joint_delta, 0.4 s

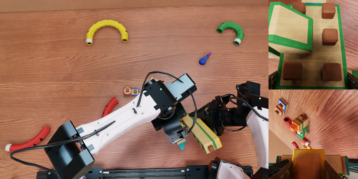R joints -16 72 42 -67 -48 29, 186 -175 138, 14 73 -67, -71 -40 -58, 31. L joints -57 105 87 -62 10 99, 186 -88 145, -4 -25 -97, -40 89 -21, 63. Camera 19 24 908, 34 1 -94, -2 -100 -1

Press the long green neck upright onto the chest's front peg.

R522474495513513528469 L501500505500502498459
